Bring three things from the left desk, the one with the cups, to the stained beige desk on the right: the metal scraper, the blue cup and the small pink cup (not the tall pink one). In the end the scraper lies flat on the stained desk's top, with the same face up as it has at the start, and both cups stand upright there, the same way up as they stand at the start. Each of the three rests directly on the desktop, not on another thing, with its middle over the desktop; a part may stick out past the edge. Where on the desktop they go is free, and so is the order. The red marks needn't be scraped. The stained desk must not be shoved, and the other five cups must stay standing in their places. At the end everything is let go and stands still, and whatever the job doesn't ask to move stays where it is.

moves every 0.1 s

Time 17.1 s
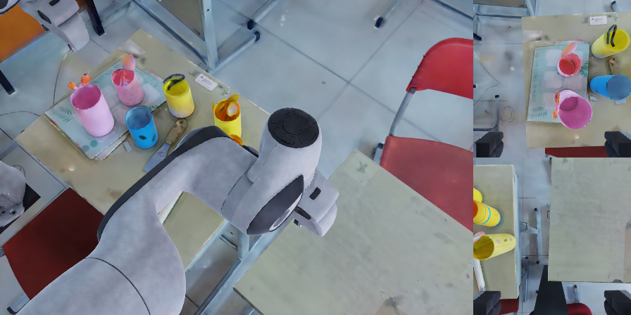C564 R520712323501600499578498437079e447626235 L401712422501600501577500436079e326626333

R488504510500501500500
R477508520500502500500
R459515535500505500500
R452517543500507500500
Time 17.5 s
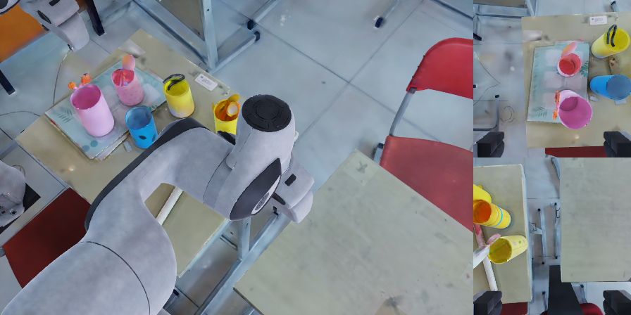C564 R509716333501600499574498433078e449624238 L401712422501600501577500436078e326626333

R448518547500509500500
R448516548500510500500
R450516547500510501500
R449517547501511501500
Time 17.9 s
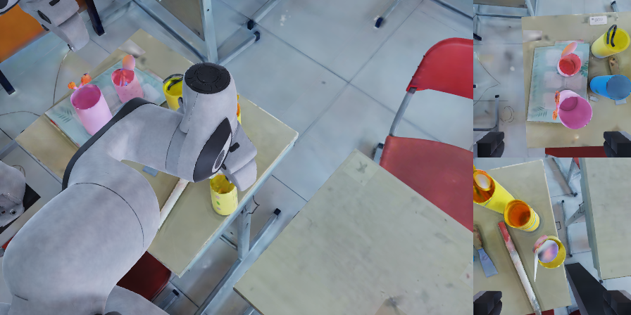C564 R487723353500600499564499423078e454621251 L401712422501600501577500436078e326626333

R450518547501512500500
R450519547500511500500
R450521548500511500500
R452522548500511500500
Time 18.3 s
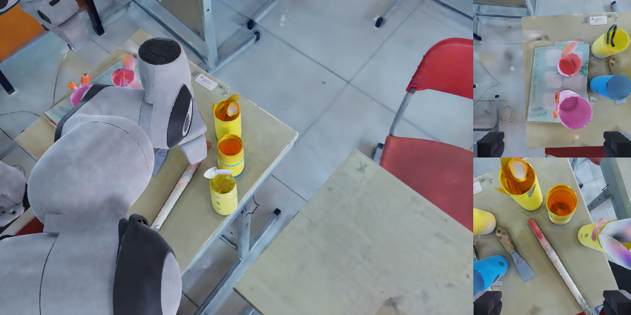C564 R466731372500600500550500413078e461620270 L401712422501600501577500436078e326626333

R453525546500510500500
R452527545500510500500
R458528541500508499500
R464528535500506499500
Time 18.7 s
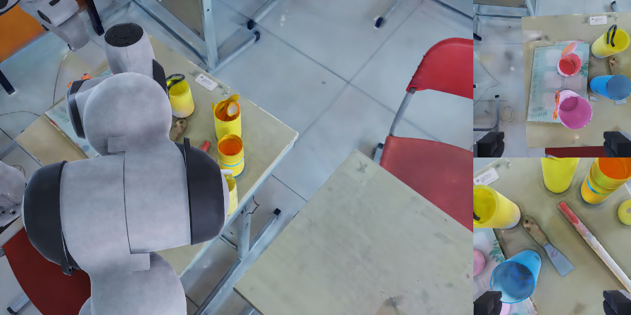C564 R448743390499600500539500408078e472626293 L401712422501600501577500436078e326626333

R477521524500504499500
R485515516
R495506507
R499501503
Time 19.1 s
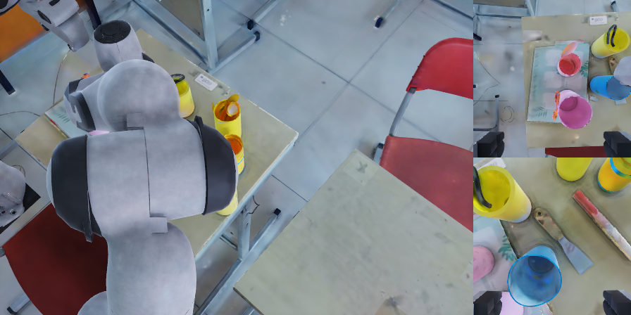C564 R442748395500600500536500407078e474631303 L401712422501600501577500436078e326626333

hold
hold
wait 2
R495509505
R489518511500501500500
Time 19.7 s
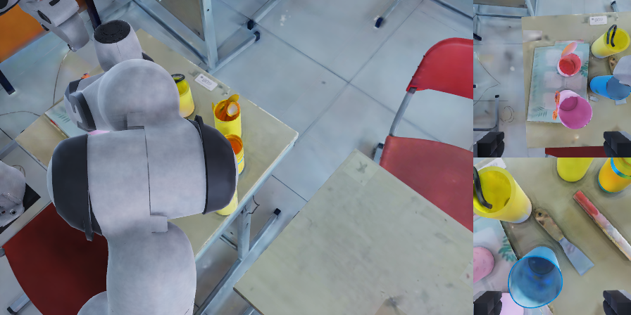C564 R441749396500600500536500407078e474632304 L401712422501600501577500436078e326626333

R487530514
R491534512
R498530506
R499525503
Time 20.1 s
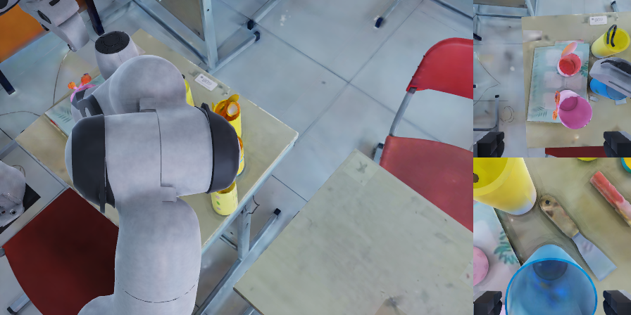C564 R439762399500600500536500407078e475639314 L401712422501600501577500436078e326626333

R500518501
R499516501
R499509501500501500494
R499504502500501500494
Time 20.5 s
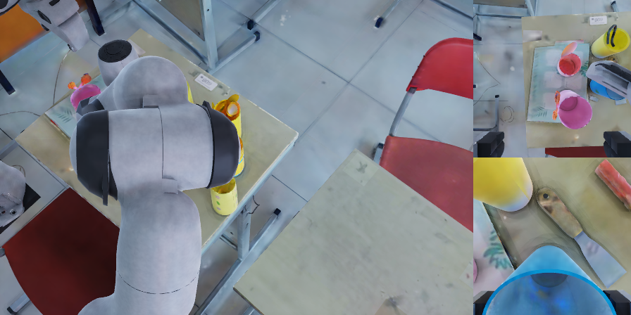C564 R438767399500600500535500406072e475642317 L401712422501600501577500436078e326626333

R500499502501500500489
R500500501500500500489
R500501500500500500494
R500501500500500500489
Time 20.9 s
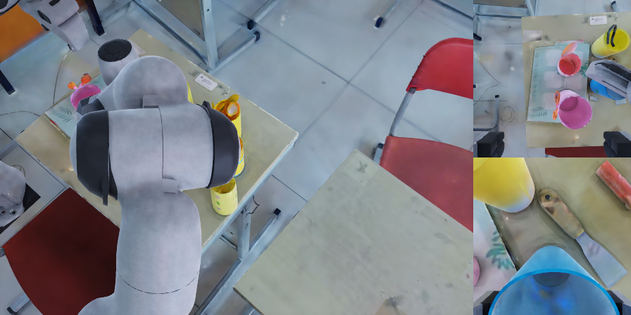C564 R438767400500600500535500406067e475642317 L401712422501600501577500436078e326626333

R500501500500500500494
R500501500500500500494
R500501500500500500494
R500501500500500500504
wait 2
R500486500
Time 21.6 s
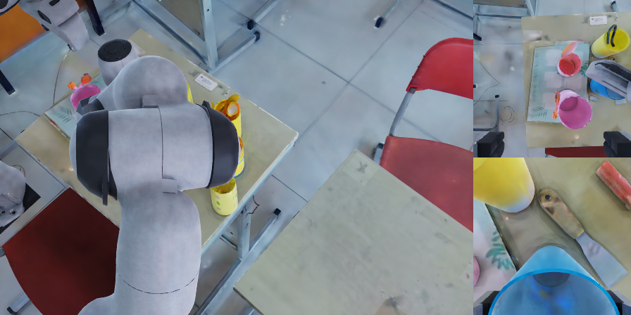C564 R438767400500600500535500406067e475641315 L401712422501600501577500436078e326626333

R500472500
R513454489
R526447478
R541451471
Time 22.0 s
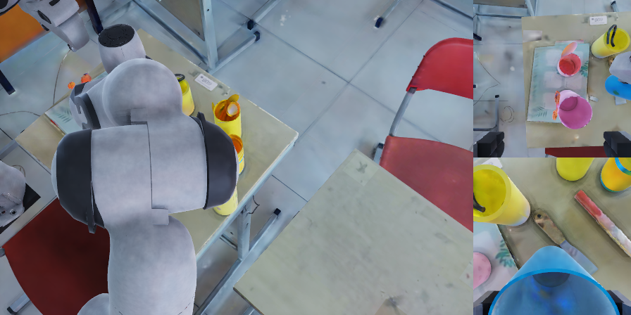C564 R443752396501600500535500406067e474633305 L401712422501600501577500436078e326626333

R544455473
R548461475
R551464477
R556471479
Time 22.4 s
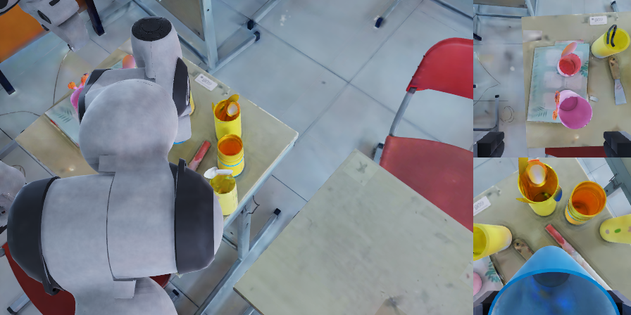C564 R467733385500600500535500406067e470622284 L401712422501600501577500436078e326626333

R558477482
R562485485
R564491488
R564499490
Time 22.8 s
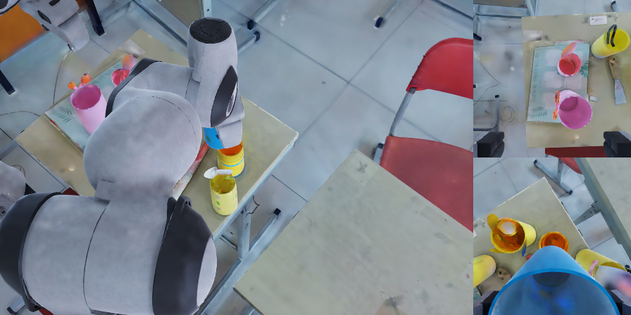C564 R493728379500600500535500406067e470620277 L401712422501600501577500436078e326626333

R564504492
R564511494
R564515496
R563520496
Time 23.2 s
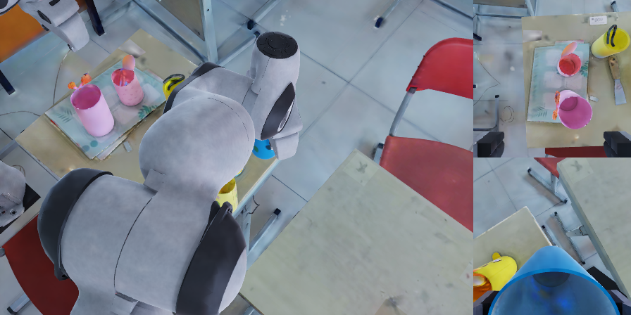C564 R520733375500600500535500406067e479622281 L401712422501600501577500436078e326626333

R562521496
R561524495
R560526495
R559528495
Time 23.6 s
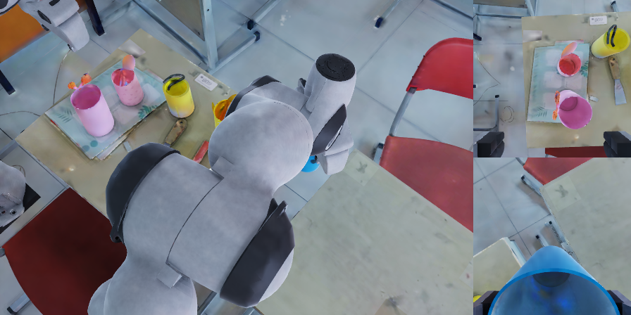C564 R546744371500600500535500406067e492628288 L401712422501600501577500436078e326626333

R558528494
R558529492
R558530491
R554530491
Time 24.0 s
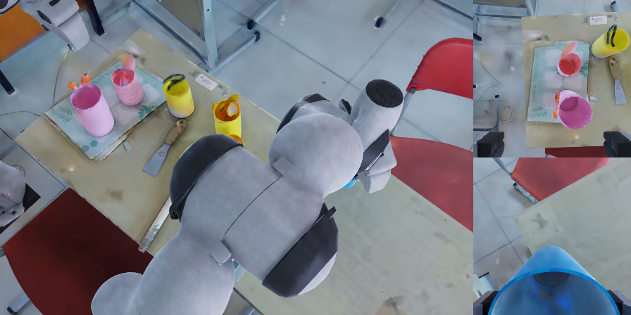C564 R567755367500600500535500406067e505635293 L401712422501600501577500436078e326626333

R551529491
R536523493
R524518496
R509512500
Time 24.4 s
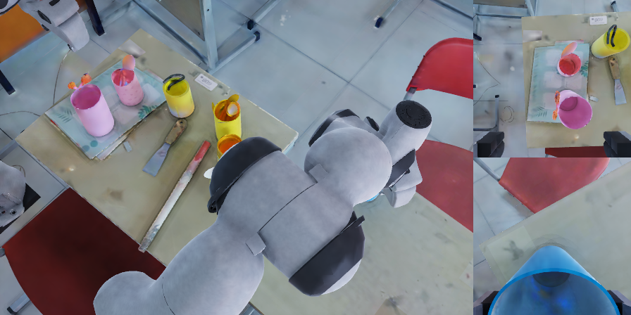C564 R583766363500600500535500406067e516645296 L401712422501600501577500436078e326626333

R503509501
R500505501
hold
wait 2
R500500500500500500514
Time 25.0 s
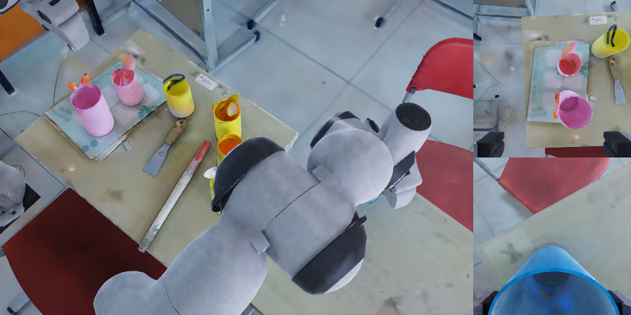C564 R583768363500600500535500406067e517646297 L401712422501600501577500436078e326626333

R500499500500500500512
R500486500500500500510
R500471500
R487454502500499500500
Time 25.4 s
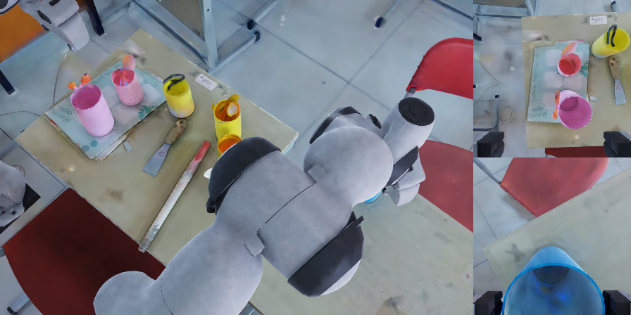C564 R583762363500600500535500406077e514643295 L401712422501600501577500436078e326626333

R473449503500497501500
R452461507500493501500
R440473508500491500500
R433485509501489500494
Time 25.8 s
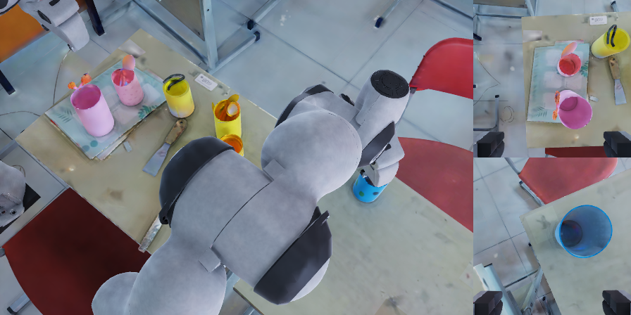C564 R563747367500600500546500411076e501632290 L401712422501600501577500436078e326626333

R435485508501488500494
R437487507500487500489
R436491508500486500489
R434496509500486500489
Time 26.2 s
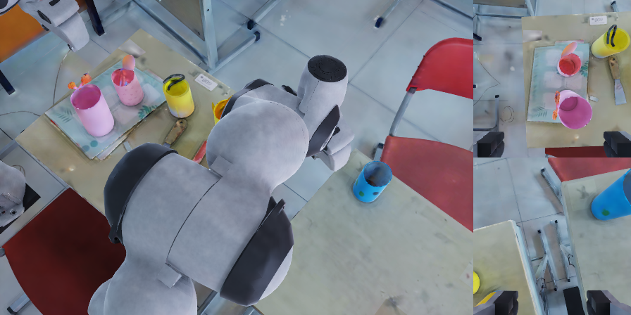C564 R536744372500600499563499422052e489626287 L401712422501600501577500436078e326626333

R435498510501486500494
R437501510501486500495
R436503511500486501494
R437507511500487501507
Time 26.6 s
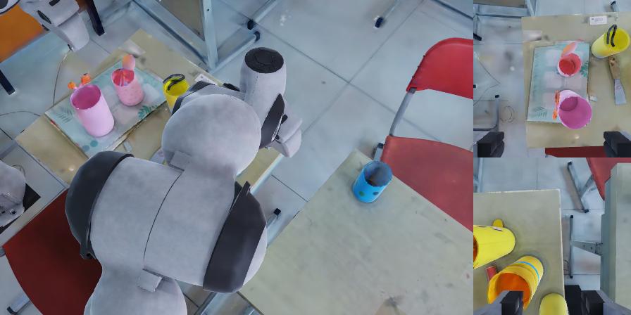C564 R509745378500600500578500438044e482625287 L401712422501600501577500436078e326626333

R438508513500488500500
R439513514501489500500
R440517516500490500500
R442521518500493500500
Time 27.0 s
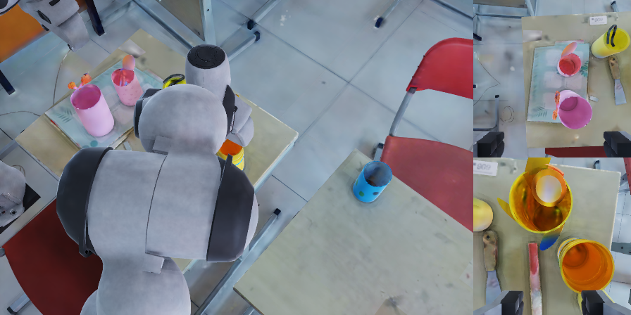C564 R483751384499600500587501451044e479627293 L401712422501600501577500436078e326626333

R444522519500496499500
R452522518
R461521515
R477516512
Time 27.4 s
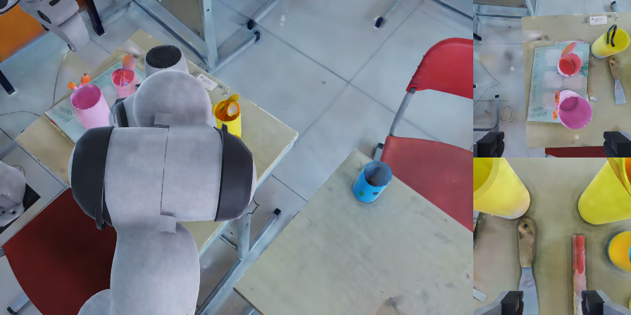C564 R463761391500600500588500453044e479632304 L401712422501600501577500436078e326626333

R485512509
R495504504
hold
R502497500
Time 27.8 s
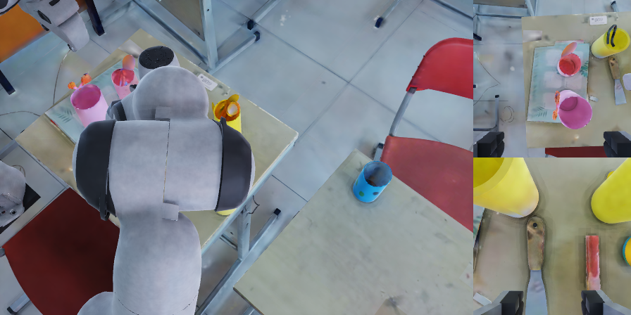C564 R460763393500600500588500453044e479635308 L401712422501600501577500436078e326626333

R501497500
R501497500
hold
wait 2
R491510504
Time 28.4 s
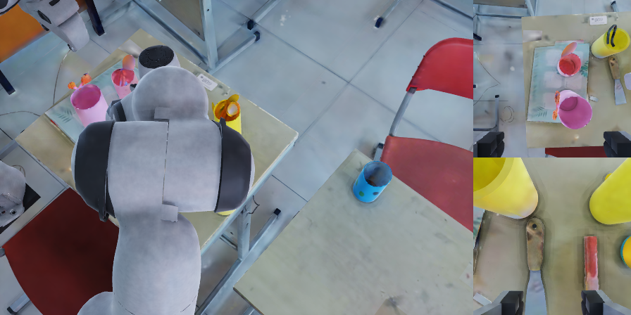C564 R461763393500600500588500453044e479635309 L401712422501600501577500436078e326626333

R483521508
R481537510
R488545510
R497539506
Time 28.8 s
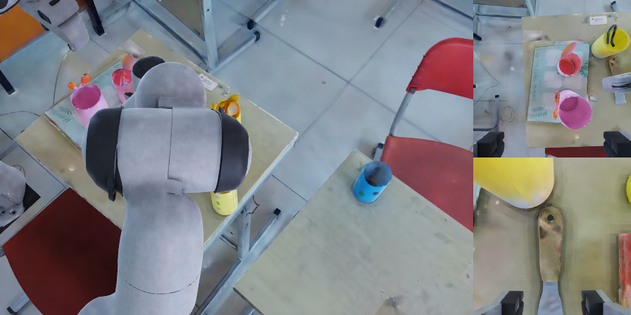C564 R454777395500600500588500453044e478643318 L401712422501600501577500436078e326626333

R499530504
R500520502
R500518502
R500512502500500500493
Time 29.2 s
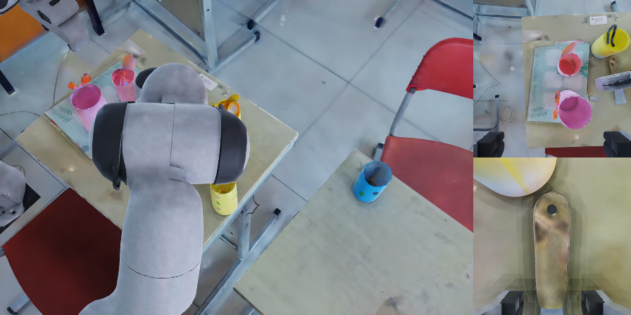C564 R454786396500600500588500453043e478649323 L401712422501600501577500436078e326626333

R500504502500500500493
R500499502500500500486
R500500500500500500486
R500501500500500500486
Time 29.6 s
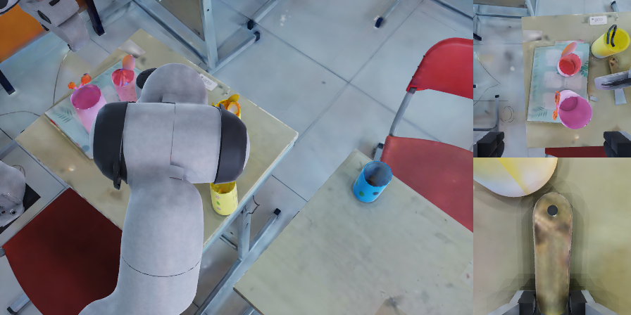C564 R454786396500600500588500453023e478650324 L401712422501600501577500436078e326626333

R500500500500500500486
R500500500500500500493
R500500500500500500493
R500500500500500500493
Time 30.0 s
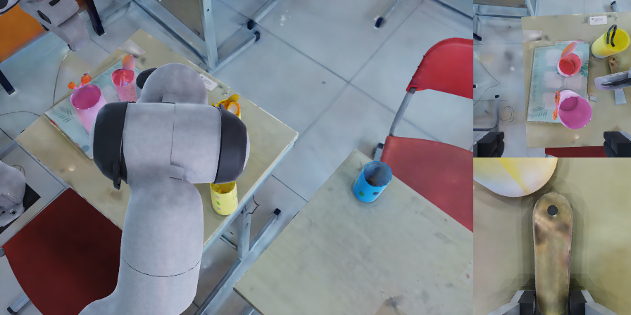C564 R454786396500600500588500453023e478649323 L401712422501600501577500436078e326626333

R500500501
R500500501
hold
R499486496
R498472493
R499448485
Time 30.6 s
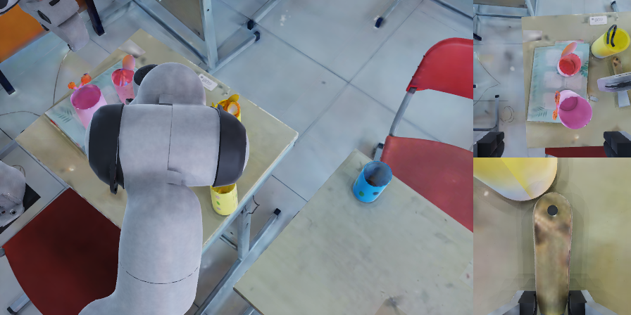C564 R454782395500600500588500453023e477646321 L401712422501600501577500436078e326626333

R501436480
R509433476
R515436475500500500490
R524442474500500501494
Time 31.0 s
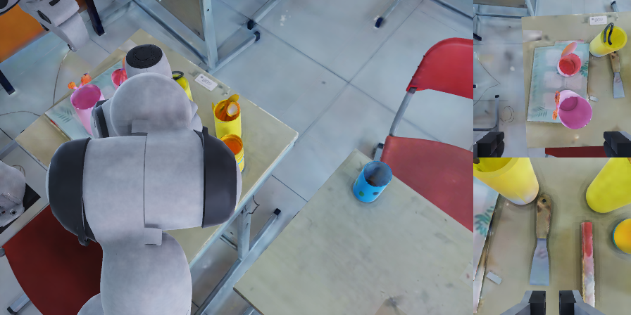C564 R457755387500600500588500453010e475629300 L401712422501600501577500436078e326626333

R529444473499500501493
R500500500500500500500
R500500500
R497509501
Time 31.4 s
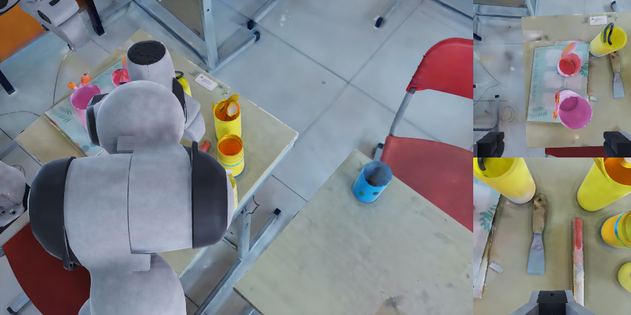C564 R461747383499600500588501453000e472625291 L401712422501600501577500436078e326626333

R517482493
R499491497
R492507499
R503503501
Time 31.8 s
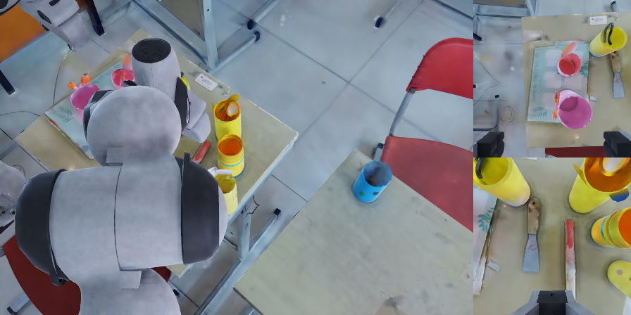C564 R463744382500600501588501453000e471623287 L401712422501600501577500436078e326626333

R503498500
R498499499
hold
hold
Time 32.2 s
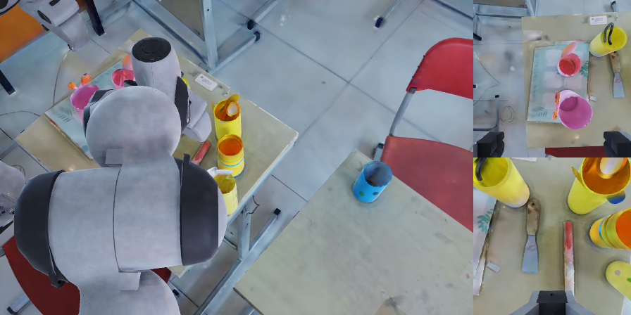C564 R463743382500600501588500453000e471624288 L401712422501600501577500436078e326626333

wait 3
R498509509502502499540
R495518517504503498540
R492533529510507494535
R495524522508506495514
